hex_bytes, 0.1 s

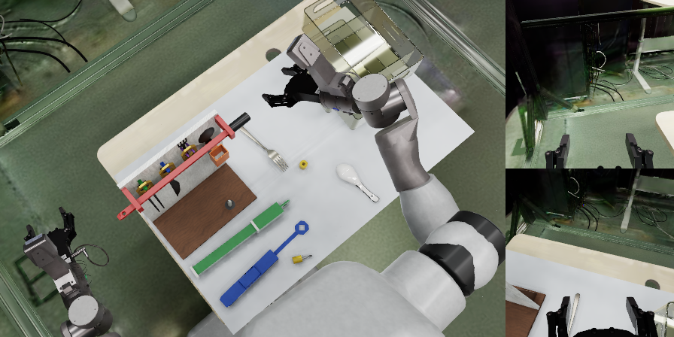R 54 968 504, -68 60 43, 55 3 83, 70. L -463 1087 224, -51 27 81, 85 3 53, 70. Camera 1206, 0 95 31, 100 0 0

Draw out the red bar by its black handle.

8077DC7E77DF82B7827CA800800800800800800000
